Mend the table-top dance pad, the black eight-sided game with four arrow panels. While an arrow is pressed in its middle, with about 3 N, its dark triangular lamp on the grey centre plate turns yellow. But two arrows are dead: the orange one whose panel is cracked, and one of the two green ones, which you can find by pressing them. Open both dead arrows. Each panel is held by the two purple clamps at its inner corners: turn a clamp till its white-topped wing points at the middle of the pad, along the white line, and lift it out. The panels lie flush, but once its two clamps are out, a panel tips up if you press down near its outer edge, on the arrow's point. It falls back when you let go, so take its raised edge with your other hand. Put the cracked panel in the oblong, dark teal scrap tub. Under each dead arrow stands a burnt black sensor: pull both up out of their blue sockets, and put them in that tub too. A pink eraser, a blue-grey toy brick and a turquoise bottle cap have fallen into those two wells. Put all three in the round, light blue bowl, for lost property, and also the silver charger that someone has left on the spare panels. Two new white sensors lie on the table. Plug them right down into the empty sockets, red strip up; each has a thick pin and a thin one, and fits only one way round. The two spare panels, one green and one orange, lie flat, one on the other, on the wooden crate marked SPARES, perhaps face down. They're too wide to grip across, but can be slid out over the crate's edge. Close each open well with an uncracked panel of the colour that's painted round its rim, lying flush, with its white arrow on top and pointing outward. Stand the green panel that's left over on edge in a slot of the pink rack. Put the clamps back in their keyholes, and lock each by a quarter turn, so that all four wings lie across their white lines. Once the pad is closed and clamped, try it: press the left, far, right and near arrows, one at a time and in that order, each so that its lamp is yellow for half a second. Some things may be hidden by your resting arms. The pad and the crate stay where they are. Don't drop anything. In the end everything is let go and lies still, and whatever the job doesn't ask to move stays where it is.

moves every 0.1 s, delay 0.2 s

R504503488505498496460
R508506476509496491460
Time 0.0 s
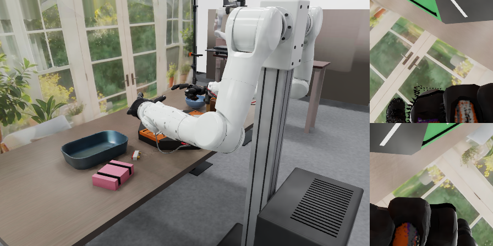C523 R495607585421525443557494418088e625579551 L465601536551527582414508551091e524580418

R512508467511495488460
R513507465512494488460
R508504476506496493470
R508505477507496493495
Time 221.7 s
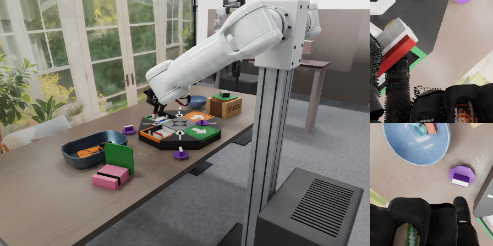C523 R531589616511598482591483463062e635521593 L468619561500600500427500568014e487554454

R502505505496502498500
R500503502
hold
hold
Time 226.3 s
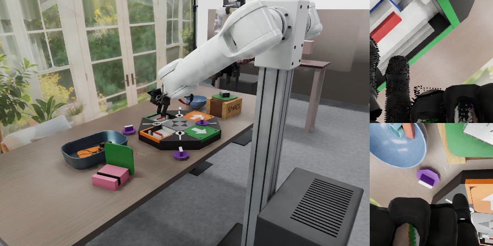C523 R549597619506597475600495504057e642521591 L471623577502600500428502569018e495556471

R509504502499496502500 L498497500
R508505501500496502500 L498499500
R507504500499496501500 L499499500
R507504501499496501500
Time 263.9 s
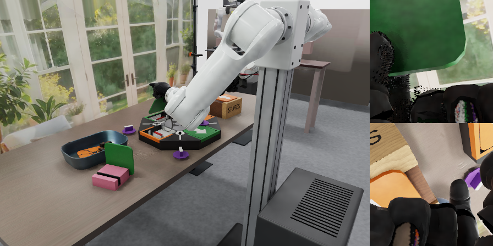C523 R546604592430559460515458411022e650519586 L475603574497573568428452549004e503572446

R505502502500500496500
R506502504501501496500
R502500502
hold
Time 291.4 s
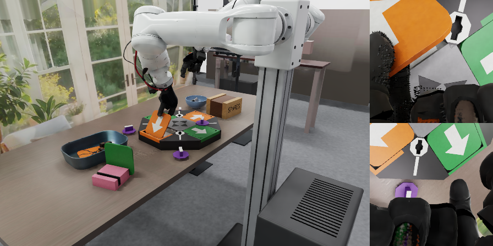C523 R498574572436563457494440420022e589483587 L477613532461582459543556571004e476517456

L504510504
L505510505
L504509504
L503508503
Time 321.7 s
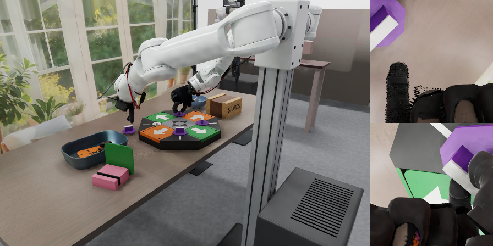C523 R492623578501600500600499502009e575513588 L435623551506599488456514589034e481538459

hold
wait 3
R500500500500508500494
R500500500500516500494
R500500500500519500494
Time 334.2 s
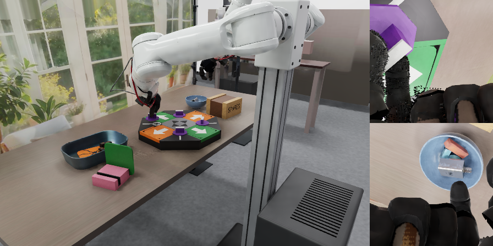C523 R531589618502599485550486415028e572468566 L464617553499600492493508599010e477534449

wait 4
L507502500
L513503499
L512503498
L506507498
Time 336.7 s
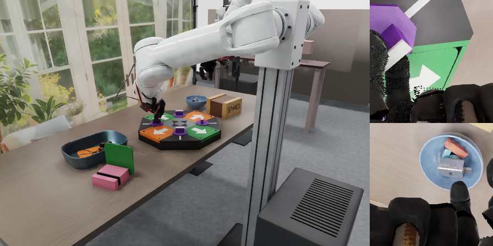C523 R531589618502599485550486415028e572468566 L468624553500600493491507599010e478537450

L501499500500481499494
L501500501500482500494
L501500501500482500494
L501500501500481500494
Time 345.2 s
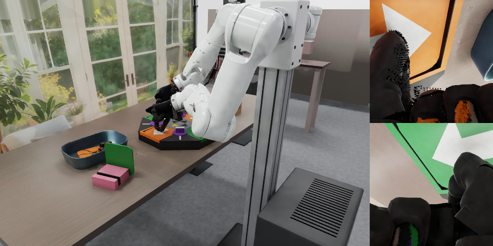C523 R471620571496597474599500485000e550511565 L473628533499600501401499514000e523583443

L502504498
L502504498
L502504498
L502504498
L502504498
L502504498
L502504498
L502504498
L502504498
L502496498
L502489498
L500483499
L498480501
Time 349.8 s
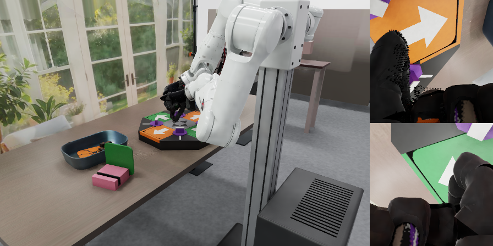C523 R484618576501598482598495480000e553500566 L491615533500600501407500536000e526584435

R520492506503504499500 L525502499500507500500e509502493
R521495503504504499500 L525504500500507499500
R528497500505505499500 L530506500500510500500
R535498498505505499500 L536507499500511500500
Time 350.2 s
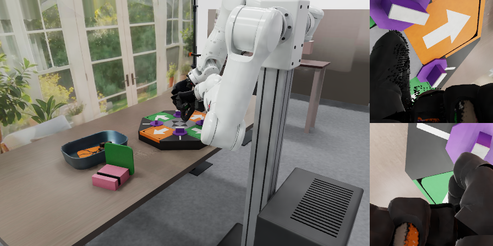C523 R495616579504599488596493473000e556494568 L503615533500600501412499547000e529584432

R523498499503503499500 L524506498499507500500
R519506494503504501500 L517509499499505500500
R518511491505505504500 L514511500500505500500
R522516484503504503500e505518514 L514513498499504499500
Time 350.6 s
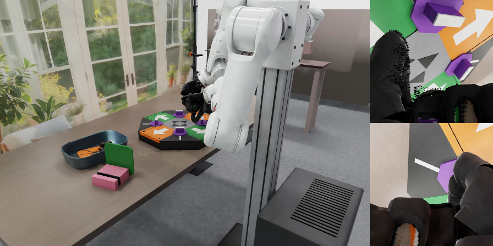C523 R506616578505600495594494467000e557492568 L514617534500600501418499557000e530584429

R518513487502503502500e505517513 L510511498499503500500
R510513492 L506506499
R503514496 L502503498
R500512499500501501500
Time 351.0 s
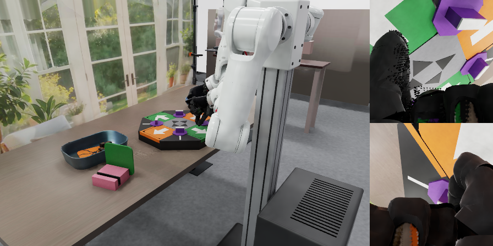C523 R514621574501600500593499462000e558497572 L518621534500600501421499561000e531584428

R499509500
R499507500
R498504501500501502500
R497504501
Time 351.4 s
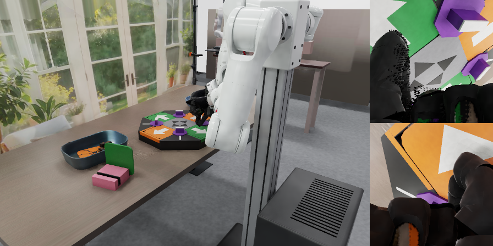C523 R515626573501600500592499462000e557502572 L518621534500600500421499561000e531584427

R497506501e496506497
R497507502e495506495
R498504501
R499503501
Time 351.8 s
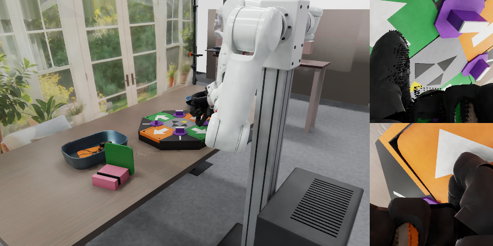C523 R515628573500600500592500461000e557504572 L518621533500600500421500562000e531584427

R501502501
R501502501
R501502501
R501502501
R501502501
R501502501
R501502501
R501502501
R501502501
R501502501
R501495501
R501487501
R499481501
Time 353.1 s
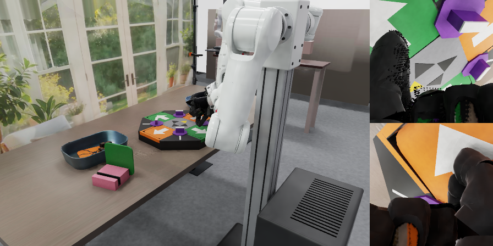C523 R514628573499600500592501462000e556504572 L518621533500600500421500562000e531584427

R497479502
R497486502
R497494503 L500506500
R498498502 L500511500
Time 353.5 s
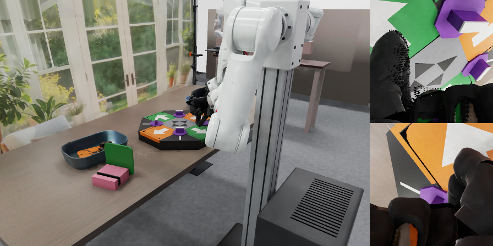C523 R515622573500600500592500462000e557499571 L518621533500600500421500562000e531584427

R498498502 L500512499
R498498502 L500507500
R498498502e496498495 L500506500
R498499502e496498495 L500507500
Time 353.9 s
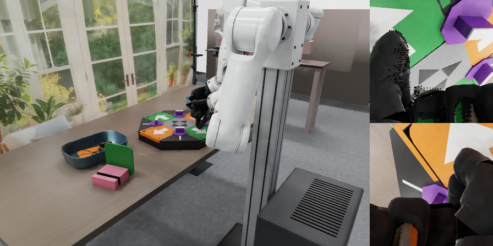C523 R515622573500600500592500462000e557498571 L518625533500600500421500561000e531584427

R497498500 L501507500
R497498501 L500507500
R497498501 L500508501
R497498501 L500506500
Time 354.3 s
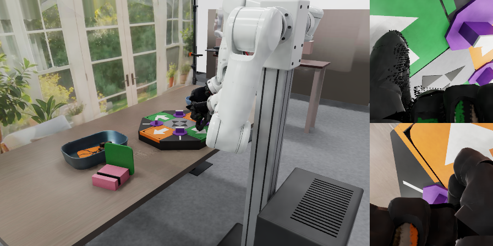C523 R515622573500600500592500461000e556498570 L518627533500600500421499561000e532584427

R497498501 L501505499
R497498501 L501504499
R497499501 L501504499
R498499500 L501504499
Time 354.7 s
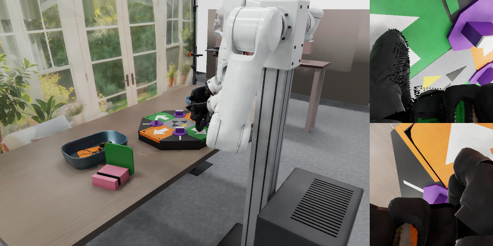C523 R515621573500600500592500461000e556498570 L518628534499600501421499561000e532584427

L501504499
L501504499
L501504499
L501504499
L501504499
L501504499
L501504499
L501504498
R502491504500500500540 L501495498499500499540
R505481507500500500540 L501485498499500499540
R508470512500501500534 L498472496499500500535
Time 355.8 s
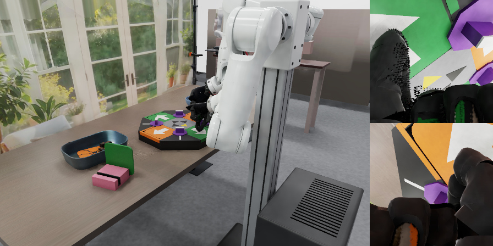C523 R515621573499600500592500461008e557496570 L518627534500600501421499561006e532584427

R511463515501501499515 L493464494500500501515
R509465514501501500506 L489459493501500501506
R507471512 L487459490
R504485507 L490471493
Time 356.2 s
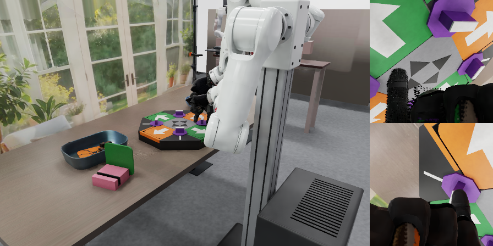C523 R518609577500600500592500461049e560486569 L518616531500600499421501562047e530583426

R502495504 L494484497
Re504500504 L496492497
R502501500 L496492498
L496492498
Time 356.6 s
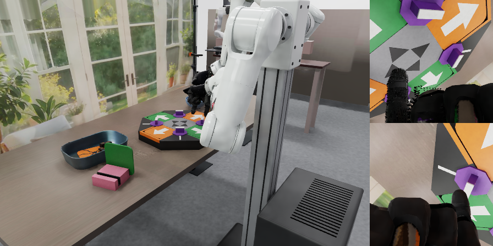C523 R519603579499600501592501461049e563480568 L515607528500600500421500562047e527582425

L496492498
L497495499
L498498500e505501499
L498499500e505501498
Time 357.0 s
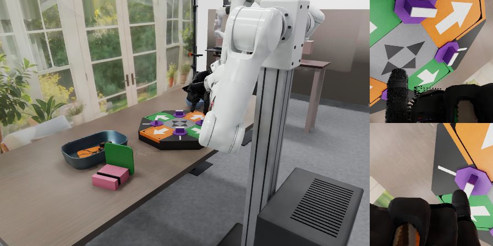C523 R519603579499600500592501461049e564480569 L514604528500600500421500562047e527582424

hold
hold
hold
hold
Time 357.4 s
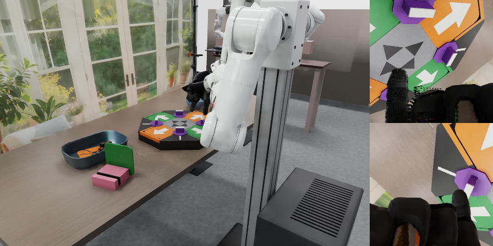C523 R519604579500600500592501461049e564480569 L514604527500600500421500562047e527582424

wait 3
R487492499497495500460 L488496501501505500460
R474484497495490501460 L475493503501510500460
R473482503498492502477 L472491501500507501479
R472488501498492502492 L472494501500507501495
R467492498496490501500 L470497502500510501500
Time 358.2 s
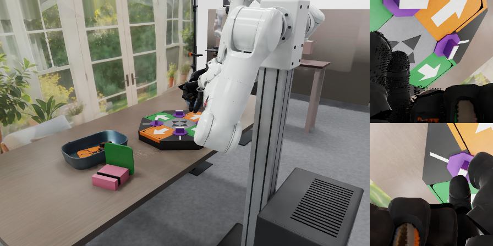C523 R514601577500600494595498469005e564478567 L509602528501600500427501569003e522580422

R462492499496489502500 L464499501500509502500
R474495499498493502500 L475499500500505502500
R475499499498494501500 L476506500499505502500
R468502495496491500500 L475513502500509500500
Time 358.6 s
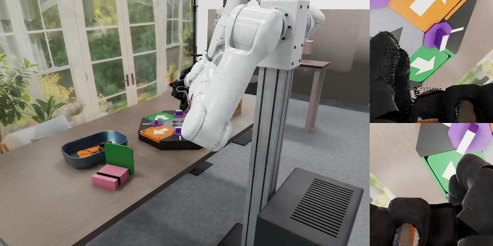C523 R502598576499599489598498482000e563478566 L499601529501600501437500578000e515576418

R461500496495490501500e493518506 L467516500499509501500
R474500498497493501500e497513506 L476511499499505501500
R476507499497495502500 L479515500499504501500
R472515497496492501500 L479522501500507500500
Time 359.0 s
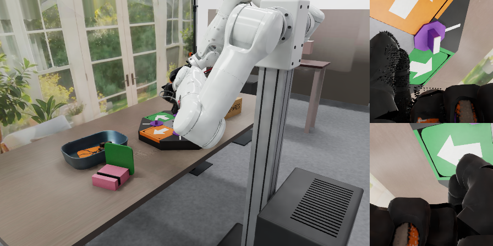C523 R490598574501599483600498494000e560483567 L490606530500600501447500585000e510572416

R467518495496491501500 L474528499499507500500
R478511497498494501500 L482518498499504500500
R485518497498496501500 L485517499499503500500
R486526498498496501500 L486520501499505500500
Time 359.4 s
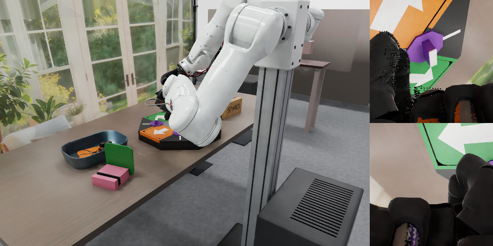C523 R480603573502598478600499504000e556493568 L482614531500600501456499590000e507570416

R488530496498496500500 L485522499499504500500
R491524496498497500500 L488517500499503500500
R492518497e500524503 L493514499
R493515498500498501500e501520503 L497511500
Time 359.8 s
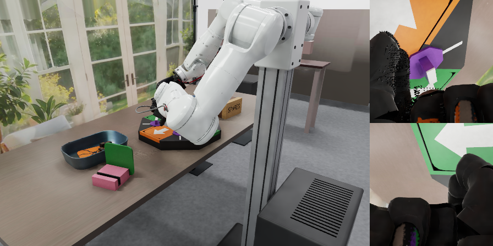C523 R475612572503597476600499509000e554505568 L477621531501600501461499592000e506570417

R495512500 L500510500
R496510500 L500508500
R496508499499499500500 L500507500
R496507498 L500507499500501500500
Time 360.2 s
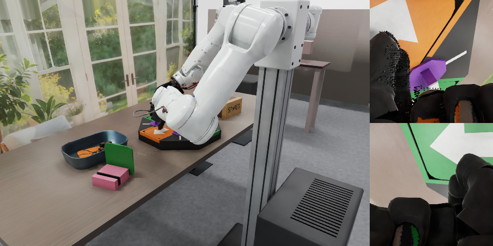C523 R473618572503597475599500511000e553512569 L475625531500600500462500593000e506570418

R497504499 L500505499
R498501498 L500506499
R498499499 L500508499
R498498499 L500508499
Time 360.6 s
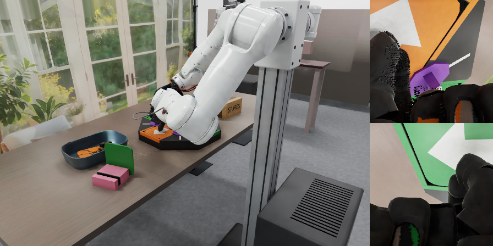C523 R472621572503597475599500512000e553516569 L475626531500600501463499593000e506570418

R498498499 L500505499
R499499499 L501504499
R499499499 L501504499
R498498499 L501504498
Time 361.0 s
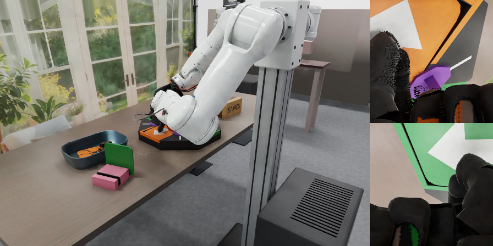C523 R472621572503597475599500512000e553516569 L475628532500600501463499593000e506570418

R498498499 L501504498
R498498499 L501504498
R499498499 L501504498
R499499499 L501504498
R498499499 L501504498
R498499499 L501504498
L501504498
L501504498
L501504498
L501504498
L501504498
L501504498
L501497498
L501489498
L500483499
L499481500
L498488500
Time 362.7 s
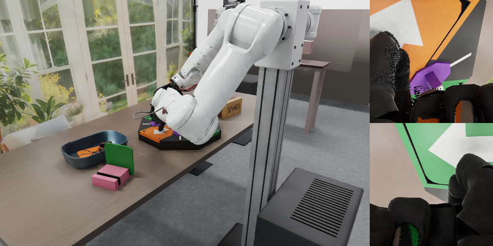C523 R472620572503597475599500512000e553516569 L476625531501600500463500593000e506570418

R500506500 L498496499
R500510500 L498500498
R502512499
R501508500
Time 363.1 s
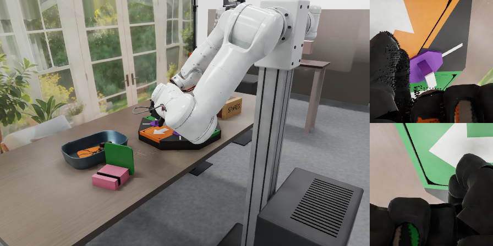C523 R472622572503597475599500512000e553517568 L476621531500600501463500593000e505569417

R501507501
R501507501
R501508500
R501508500
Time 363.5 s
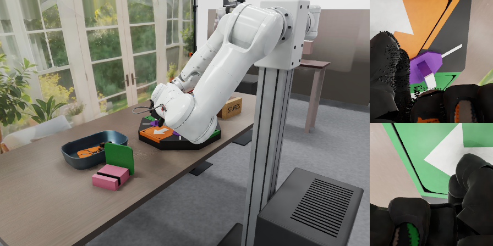C523 R472625571503597474599500512000e553521568 L476621531500600500463500593000e505569417

R501508501
R502506501
R501503501
R502502501
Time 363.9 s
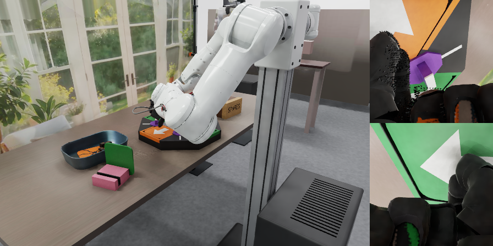C523 R472627571503597474599500512000e553523568 L475621531500600500463500593000e505569417

R502502500
R502502500
R502502500
R502502500
R502502500
R502502500
R502502500
R502502500
R502502500
R502502500
R502502500
R502502500
R502502500
R502502500
R502502500
R502502500
R502502500
R502502500
R502502500
R502502500
R502502500
R502502500
R502502500
R502502500
R502502500
R502502500
R503490501 L511492501
R504479502 L521485501
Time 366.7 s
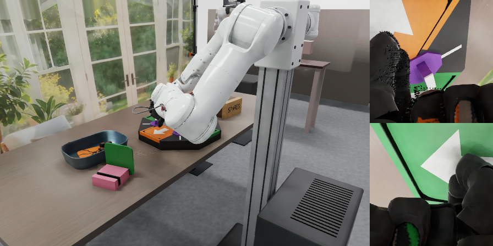C523 R471627571503597474599501512000e553523568 L475621531500600500463500593000e505569417

R512476510502502499500 L532485502
R519479516504504498500 L536491501
R525482517505504496500 L539494501
R514487511503502498500 L526497502
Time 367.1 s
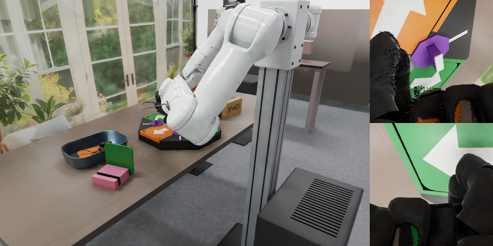C523 R475622572504597476599498511000e554515569 L483616531500600500462500593000e507570416

R516490511503503499500e509482508 L526499502
R525492514505504498500 L532501501
R529490515505505497500 L542501502
R518492511503503498500 L528501501
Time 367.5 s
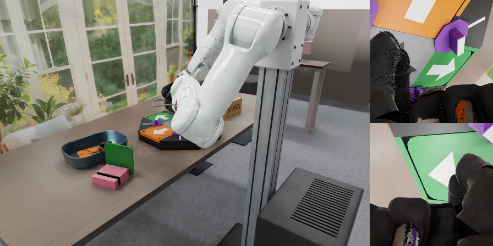C523 R484618577507598482600494507000e556505571 L494615532499600500462500593000e510571415

R520494508503503498500 L528503501
R528496508505504498500 L532506501
R535496507506505497500 L542508502
R535498500506506500500e514484508 L533511501
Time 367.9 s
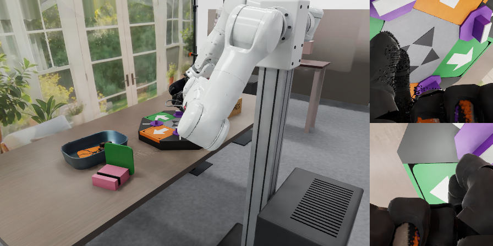C523 R493616581510599487600491502000e559498573 L506616532499600500462499593000e514574415

R535499494505506502500e515488510 L525514501
R533500489503505502500 L518515500
R524507486503505504500 L512509500
R517514485503505505500 L506503500
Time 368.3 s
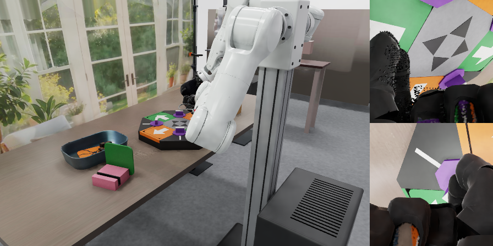C523 R507616580509600496599491493000e563493575 L517620533500600500462500593000e518576416

R514518482501503504500 L502500501
R511515485500503504500 L502500501
R507508492 L502500501
R504508496 L502500501
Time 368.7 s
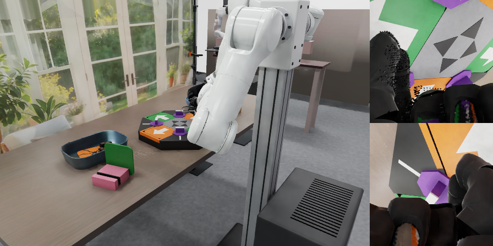C523 R513621575501600500599499488000e563497577 L518621532500600500463500593000e519577416

R500509499
R500510500
R499508500
R499506501
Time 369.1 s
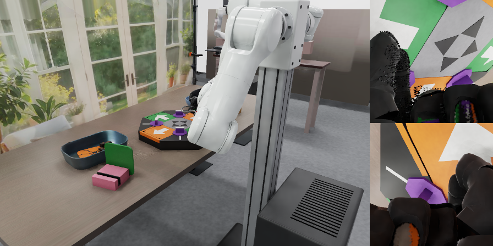C523 R515624573501600500599499486000e563501578 L519621533500600500463500593000e519577416

R499506501
R499507501
R498506500
R499503500
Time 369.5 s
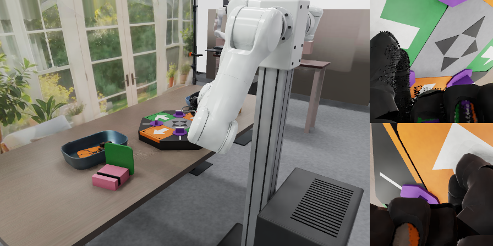C523 R515627573500600500599500486000e563504579 L519621533500600500463500593000e519577416

R500503500e503504503
R501502500e503503503
R502502500
R502502501
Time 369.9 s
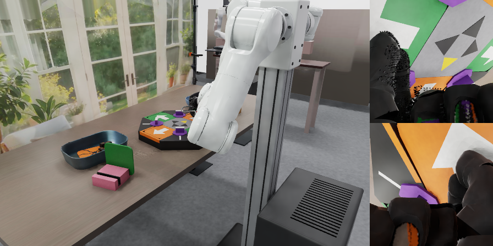C523 R514628573500600500599500487000e563505579 L519621533500600500463500593000e519577416

R502502501
R502502501
R502502501
R502502501
R502502501
R502502501
R502502501
R502502501
R502502501
R502494501
R502487501
R501481501
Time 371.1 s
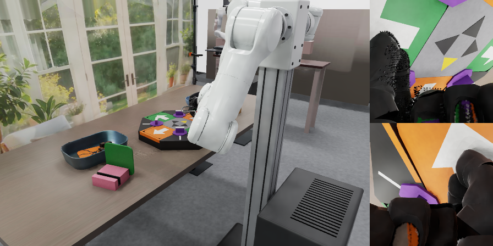C523 R514628573500600500599500487000e563504579 L519621533500600500463500593000e519577416

R499480502
R499487503
R499494503 L500506500
R500498502 L500511500
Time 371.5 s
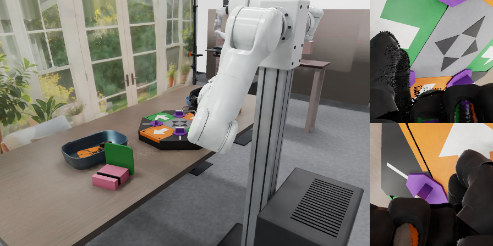C523 R515622573500600500599500487000e564499579 L519621533500600500463500593000e519577416

R500499502 L501512499
R500499502 L500509499
L500507500
L500507500
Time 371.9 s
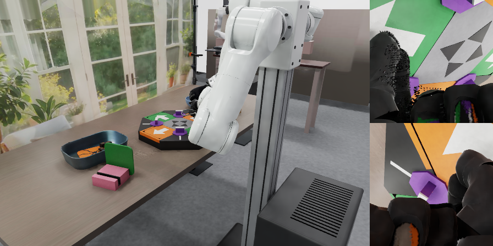C523 R515621573500600500599500486000e565498579 L519625533500600500463500593000e520577416

L500508500
L500508499
L500505499
L500504498
